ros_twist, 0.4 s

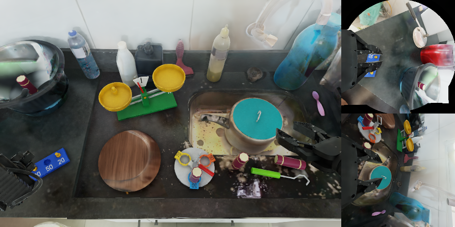R 394 -180 154, 77 28 -57, 34 -94 0, 57. L 328 601 92, 42 49 -76, 76 -65 0, 26. Camera 140 162 691, 50 -1 -87, -1 -100 0

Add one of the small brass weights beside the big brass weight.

right_twist: {linear: {x: 0.000, y: 0.000, z: 0.000}, angular: {x: 0.00, y: 0.00, z: 0.00}}
right_gripper: {position: 0.058}
left_twist: {linear: {x: -0.009, y: 0.000, z: -0.014}, angular: {x: 0.00, y: 0.01, z: 0.01}}
left_gripper: {position: 0.025}
